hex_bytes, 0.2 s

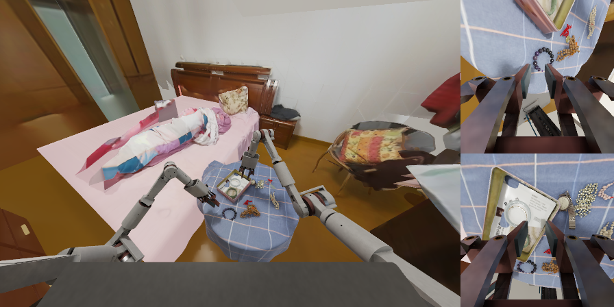R 92 650 526, -10 99 2, 97 11 -23, 29. L -85 661 349, 55 83 -10, 82 -56 -14, 23. Base. Camera 752, 0 65 76, 100 1 0

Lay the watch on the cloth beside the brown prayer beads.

7CAA4C7EE73B8008909A5800800800800800800B45800800803
